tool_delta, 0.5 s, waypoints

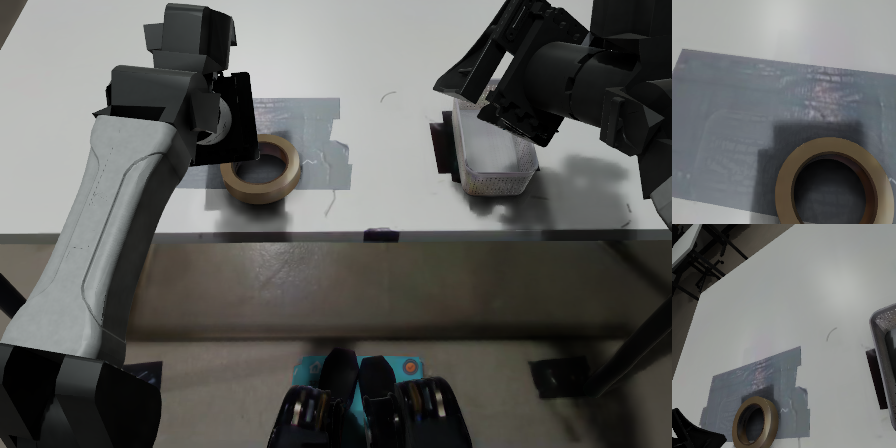R 122 394 431, -38 45 81, 78 62 2, 63. L -158 530 481, -10 73 67, 99 1 14, 54. Camera 611, -2 81 58, 100 2 0

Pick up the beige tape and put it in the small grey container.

R500500500500500499499 L502505558499504499499
